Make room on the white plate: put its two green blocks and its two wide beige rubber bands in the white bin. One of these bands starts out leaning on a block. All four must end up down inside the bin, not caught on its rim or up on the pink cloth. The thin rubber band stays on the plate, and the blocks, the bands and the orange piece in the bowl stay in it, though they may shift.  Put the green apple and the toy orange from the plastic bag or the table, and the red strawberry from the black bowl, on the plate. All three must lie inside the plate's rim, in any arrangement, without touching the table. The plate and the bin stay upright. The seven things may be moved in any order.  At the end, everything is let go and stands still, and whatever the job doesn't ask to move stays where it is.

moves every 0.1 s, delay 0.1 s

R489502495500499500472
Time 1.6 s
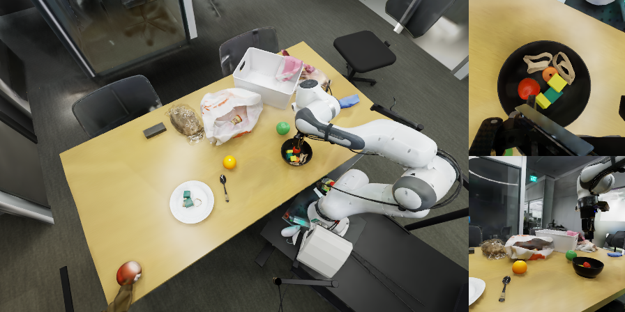C563 R583749391514597482443493418087e643662309

R478504490501497501472
R456509480501495502476
R438513473502493503487
R426517467503493503500
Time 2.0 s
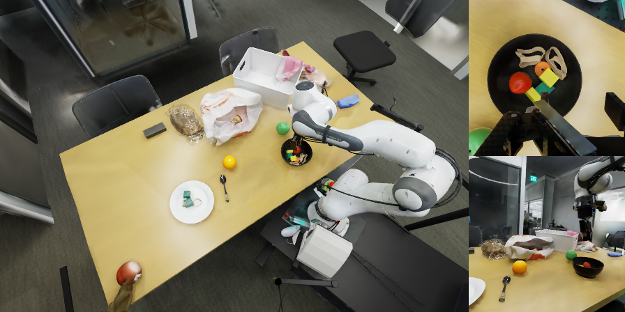C563 R576749388514598483447492416061e643662310

R422520465503492503500
R421521464503492503500
R422521465502492503500
R421520466502492503500
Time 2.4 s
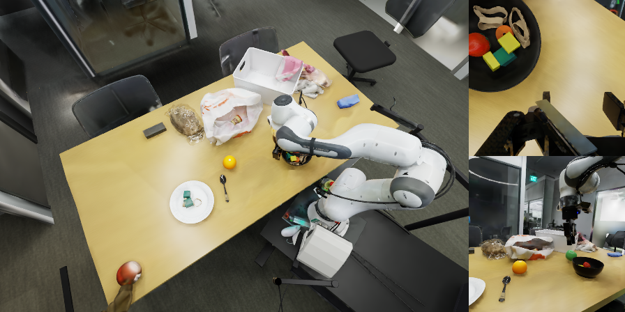C563 R554754377512598487456494411059e638660314

R420517468502492504500
R418516468502493504500
R417516468501493504500
R416517468501493503500
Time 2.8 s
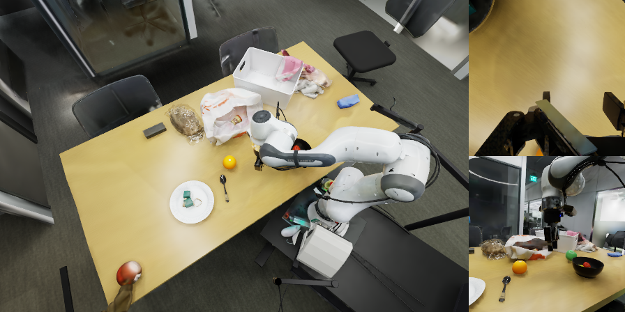C563 R531759366509599491465495406059e627657320

R415517467501492503500
R414518467501492503500
R413518466501492503500
R413518467501492503500
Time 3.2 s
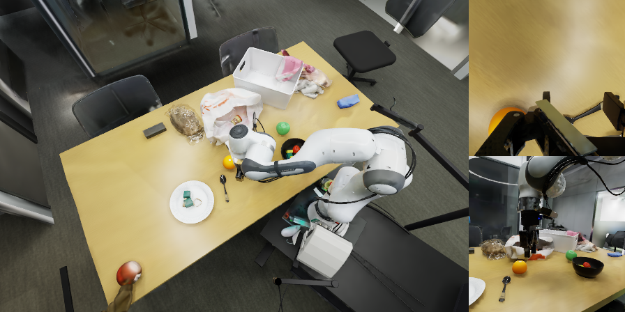C563 R508763355507600494475496403059e612657326

R413518468502492503500
R413518470503492503500
R413518470503492503500
R416517471503492503500
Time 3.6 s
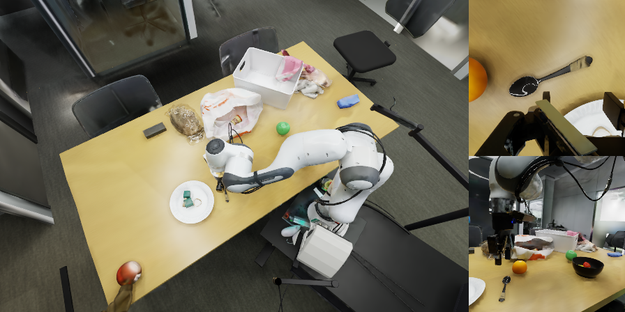C563 R485768343504600496484497401059e594661330

R419516472503493503500
R429514477502494503500
R439512480502495503500
R455508487502497502500
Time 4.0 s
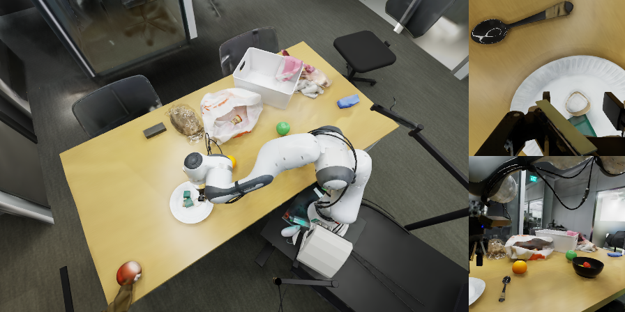C563 R464772334501600498493498400059e578668333

R467505492
R480501497
R490499500
R496498501
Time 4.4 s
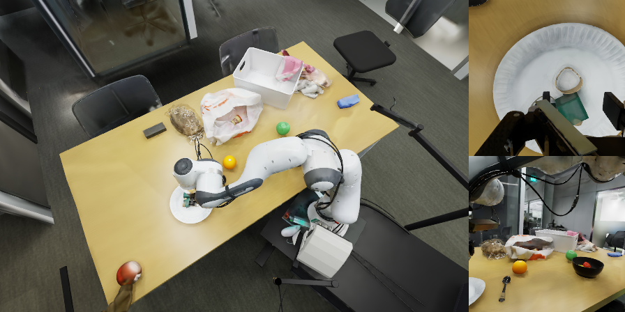C563 R455775331499600499495499400059e570674333

R500497501
R501497501
R501498501
hold
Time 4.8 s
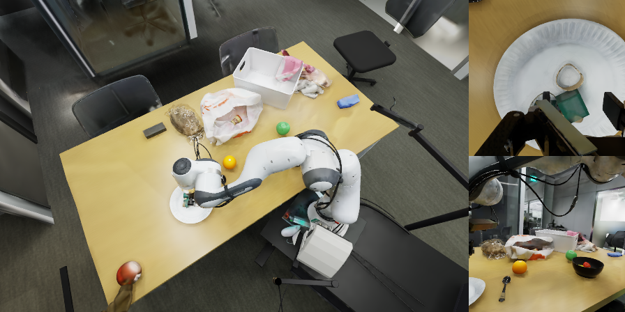C563 R454774331499600499495499400059e570674334

hold
hold
hold
hold
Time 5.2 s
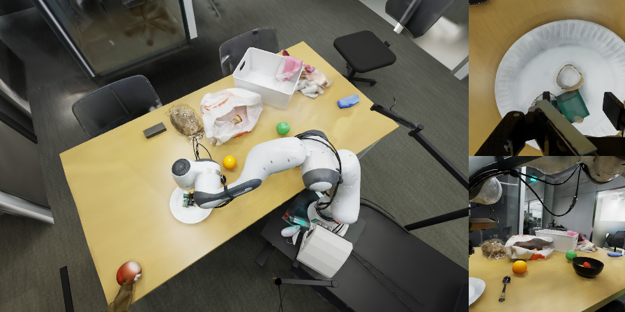C563 R454774331500600500495500400059e569675333

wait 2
R500510499500499500500
R499520499
R498535498
R496545497
R495545497
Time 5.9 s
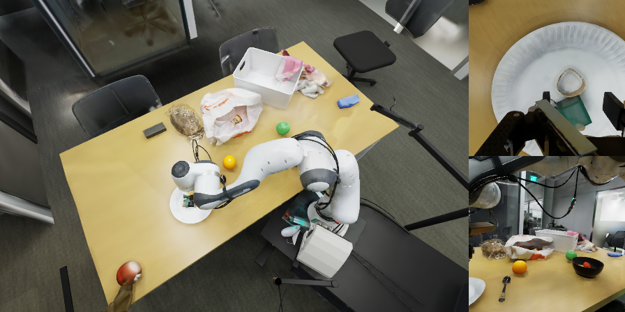C563 R454779331502600500495500400059e567676334

R496541498
R498530500
R498522501500499503500
R499516501501499503500
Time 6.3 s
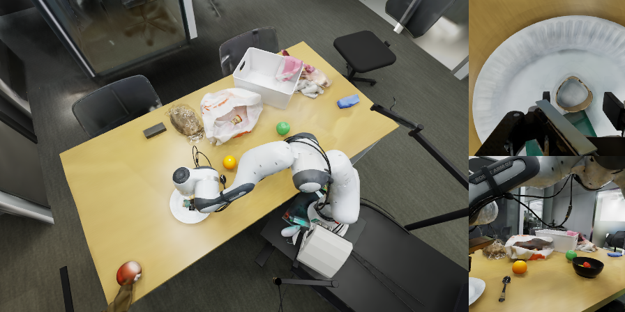C563 R453791330503600500496500400059e563680335

R499513501501500503500
R499509501501500503500
R499506501500500503500
R499503501500500503460
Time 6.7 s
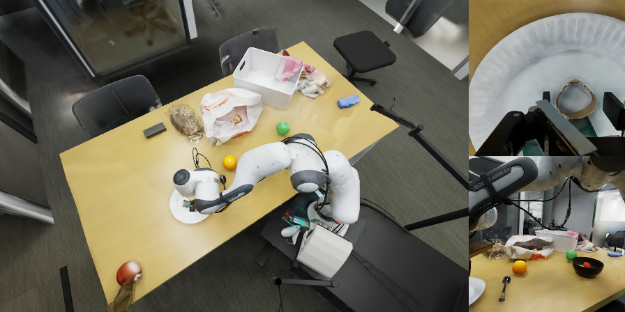C563 R453795330503600500496500400059e561682335

R499502501500500503460
R499502501500500504460
R499502501500500504460
R501502501500500503460
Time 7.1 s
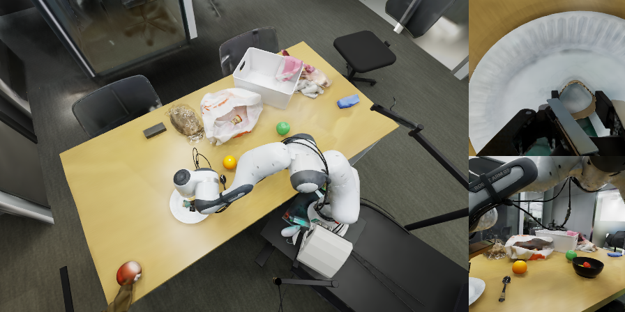C563 R453795330502600500496500400042e561682335

R503502501500500502460
R503502501500500501460
R503502501
R503502501
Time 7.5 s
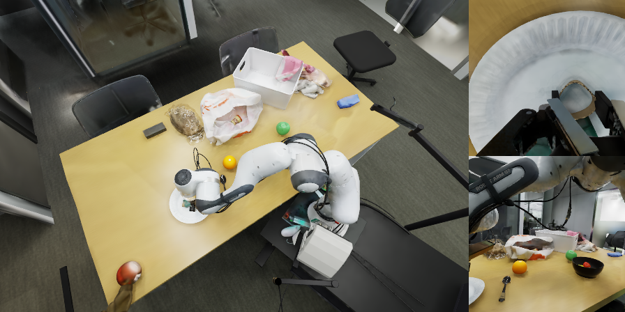C563 R452795330500600500496500400042e562681335

R503502501
R503502501
R503493501
R503484501
R503474501
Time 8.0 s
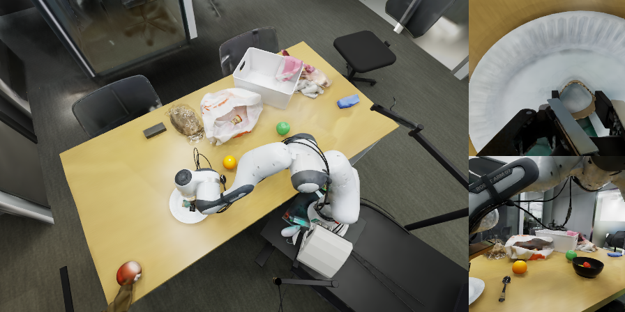C563 R452795330500600500496500400042e562681334

R504466500
R505466499
R507470498
R507479497
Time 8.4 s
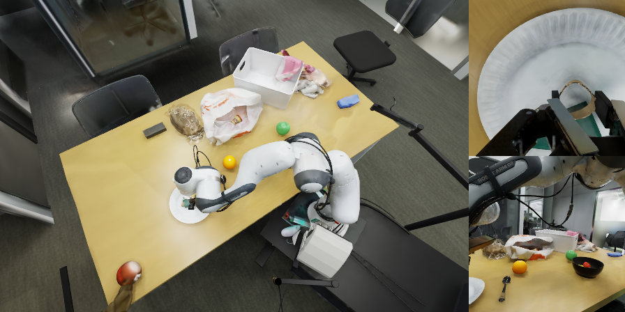C563 R451788331498600501496501400042e564679334

R507486496498500497490
R507491496498499497490
R507493496498499497490
R507493496498499497490
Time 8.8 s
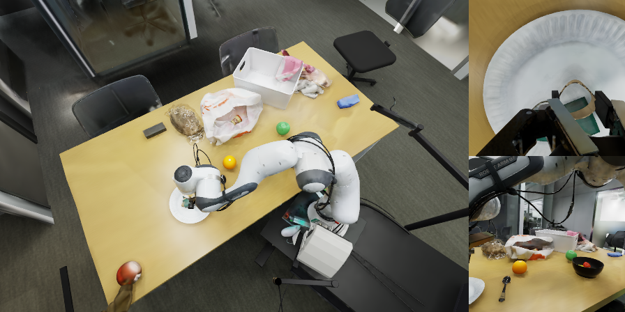C563 R451786331497600502496501400042e565678334

R507493496498499497490
R505493497499499497490
R503493497
R500495498
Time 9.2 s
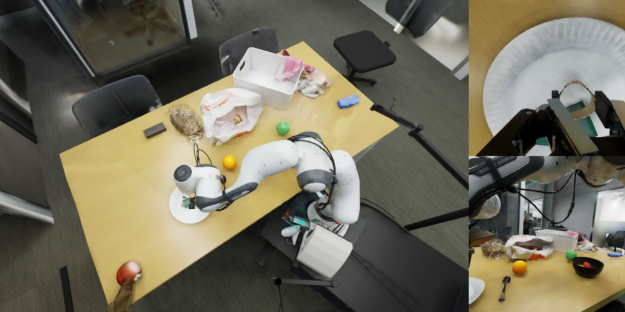C563 R453785331500600501496501400042e566677334

R499498498
hold
R498502500
R498502501
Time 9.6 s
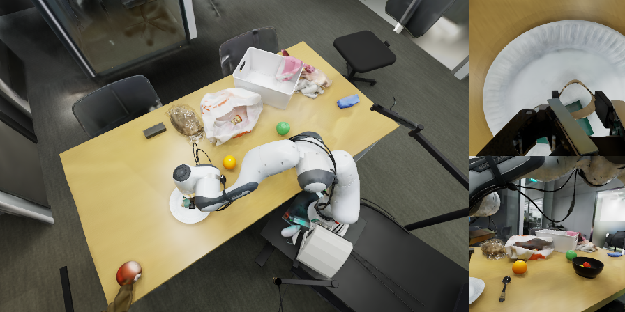C563 R454784330500600500496500400042e566677334

R498502501
R498502501
R498502501
R498502501
R498502501
R499502501
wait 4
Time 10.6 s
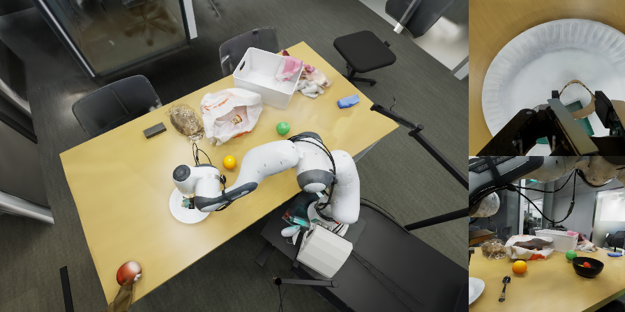C563 R453784330501600500496500400042e566677334

hold
R507497511500499501490
R513495521501497500490
R528489541501494500490
R541483557502491500490
R554478568503490500490
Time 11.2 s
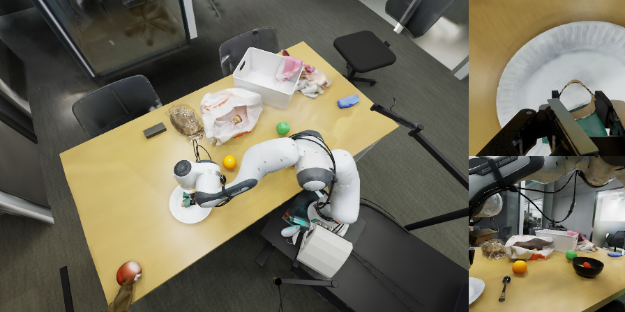C563 R455784337501600501500501400042e567676336

R561475571503489500490
R564475570503489501490
R564476567503488501490
R563477566504488501490
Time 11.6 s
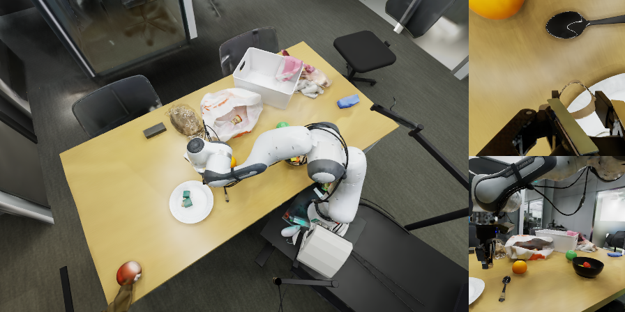C563 R468778362502600504511503401042e577670339

R561479565504488502490
R559479564503488502490
R557480565503488502490
R555480565503488503490
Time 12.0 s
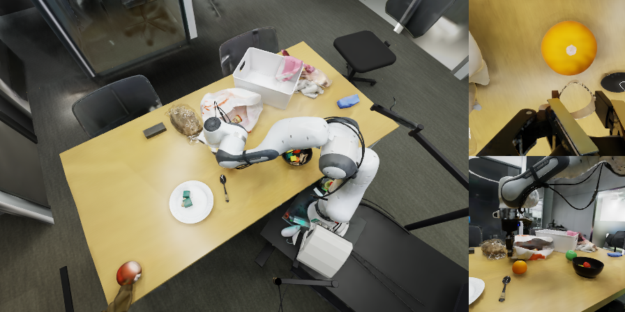C563 R485771385504600507523506403042e588665340

R554481565504488503490
R552481564504488503490
R551481564504488503490
R550481565504488503490
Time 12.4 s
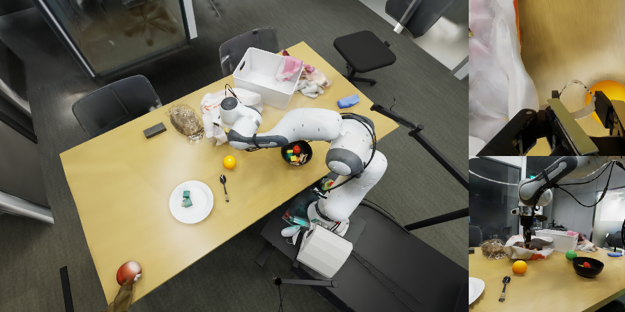C563 R501765407503599509534508406042e595662341

R549481566504487503490
R548481567504487503490
R546480568504487503490
R543479569504488503490
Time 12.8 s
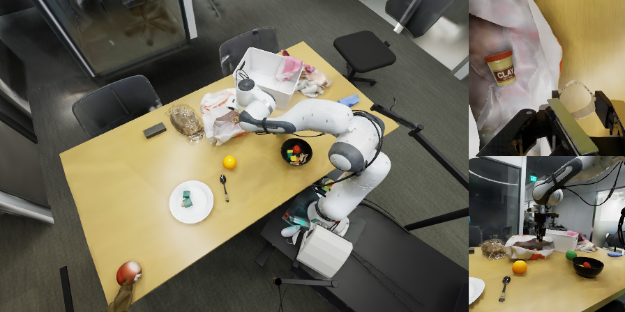C563 R517760429502599512546510412042e600661343

R542479570504488503490
R540479572505488503490
R539481574504488502490
R538483576504488502490
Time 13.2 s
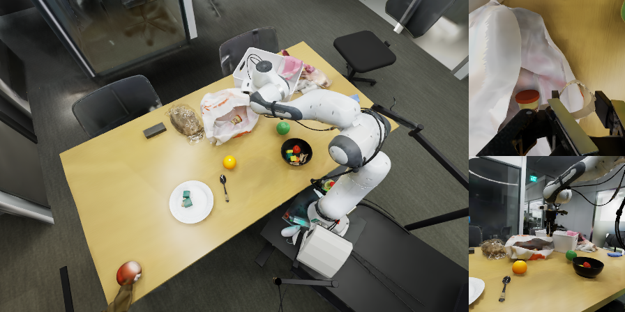C563 R533753451500599515556513418042e603662347

R538485577504488502490
R538485578504488501490
R539484578504488500490
R539485579503487500490
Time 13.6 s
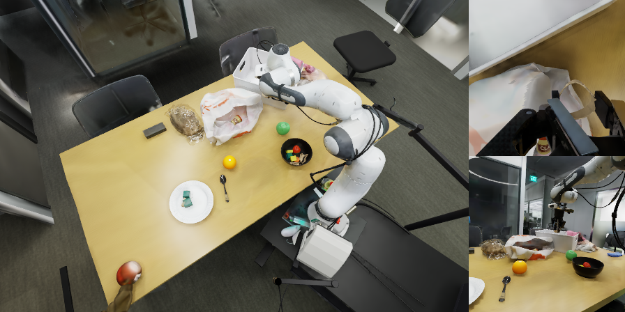C563 R547747473497598519565517426042e602664354

R539486579503487500490
R535498579503487500490
R532509579503487500490
R522530569502490500490
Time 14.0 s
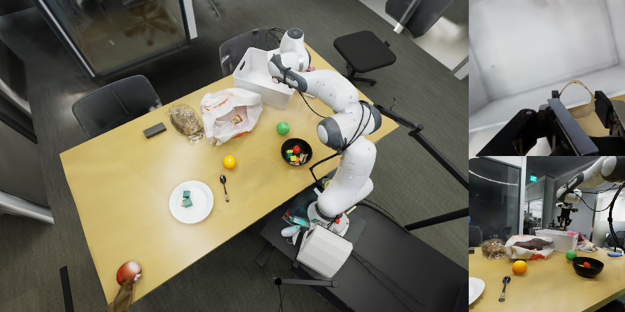C563 R561743495495597522574519436042e601671366

R513545560501494500490
R502558547
R494564538
R489566533
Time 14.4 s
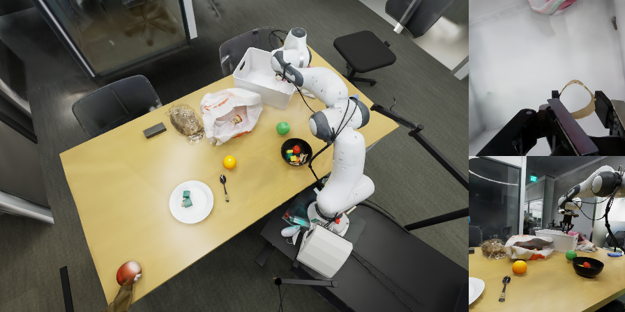C563 R568757510495598521579517440042e599682379

R488566530503500502490
R490562527503500502490
R491558525503500502490
R492546523504500503490
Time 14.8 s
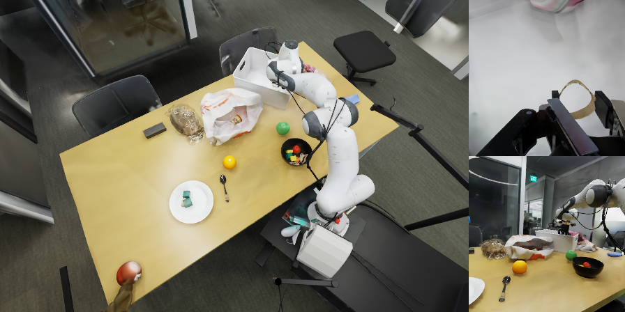C563 R566778516496598520579516441042e597692388

R493536520504500503490
R494523517504500503490
R494515514503500503490
R494506511503500503514
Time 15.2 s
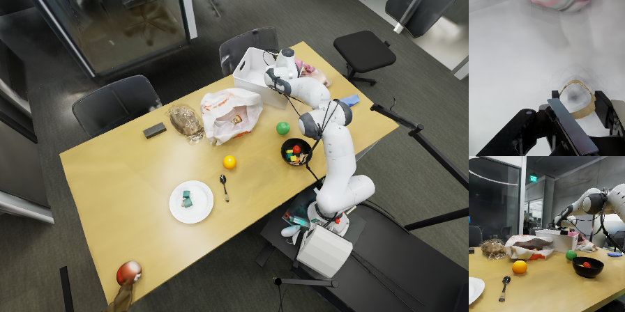C563 R565790519496598520579516441042e595699392

R495501510503500503514
R495499508503501503514
R496499507503501503508
R496499506503501503500
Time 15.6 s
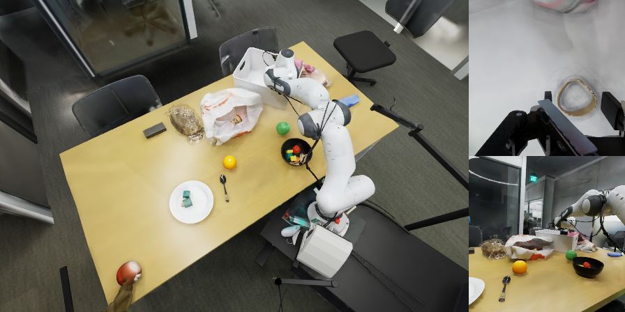C563 R565791521495598521579516441056e595701393

R496500506503501502500
R497500504
R498501502
hold
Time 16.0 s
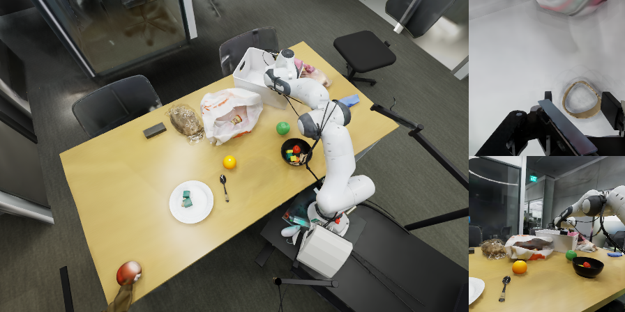C563 R564791522494597523579519441056e595701393

hold
hold
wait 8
R501488495
R502476492
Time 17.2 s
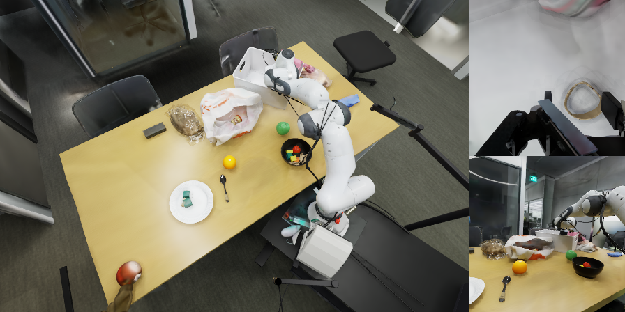C563 R564791522493597524578520441056e596701393

R504451486
R505428481
R507411474
R509404467497499499500
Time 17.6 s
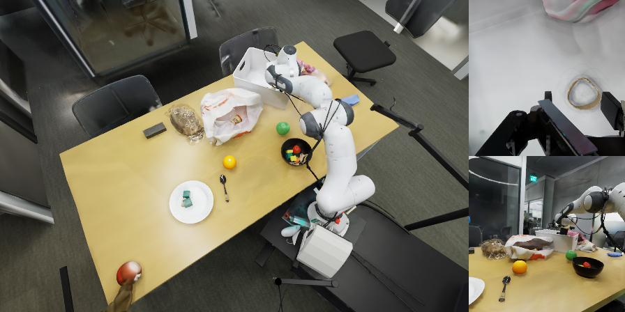C563 R564780522492596526578522441056e597696390

R505406457496499498500
R501412451496499497500
R488432437496510498500
R476449427495520499500
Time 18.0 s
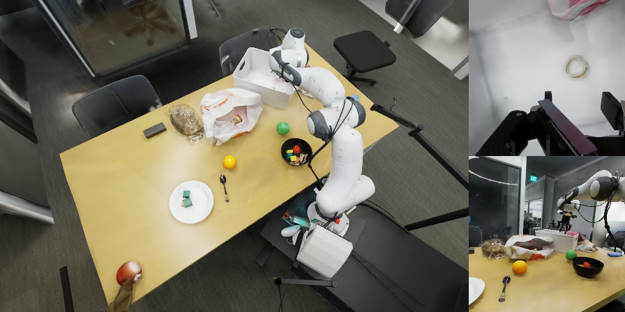C563 R563753514491596526577523441056e599683380

R466475418495527500500
R462494415494530500500
R462506415495531500500
R463511419496531500500
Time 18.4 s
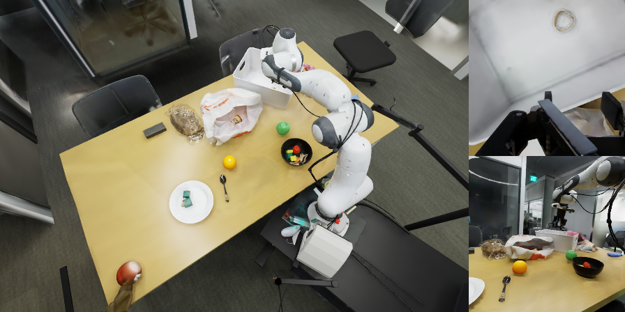C563 R551744496493597523562522425056e598673368

R464511423498531501500
R464510427499531501500
R463508429500531501500
R461507431500531501500
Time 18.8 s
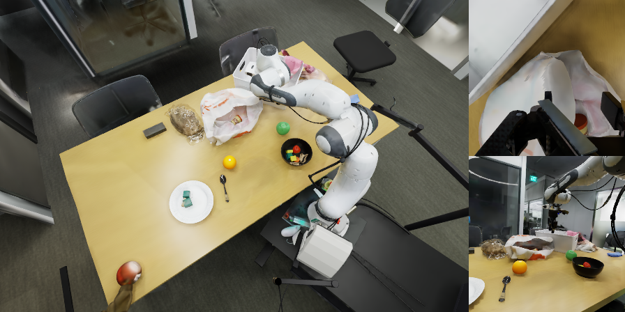C563 R533751468499598518532518407056e597667356

R460507432500530502500
R459506434500530502500
R460506435500531501500
R459506437500531501500
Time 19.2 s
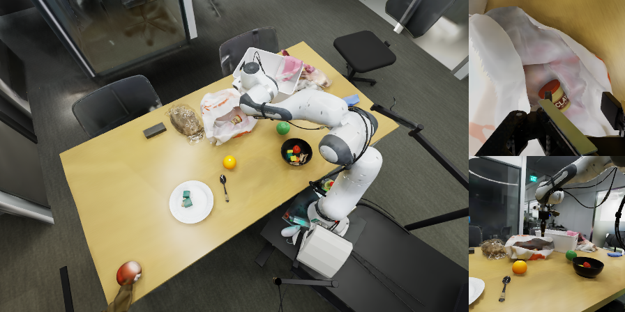C563 R517756445501599516501516401056e595664349

R459506437500531501500
R459506437499531500500
R460505438499531500500
R459506439499531499500
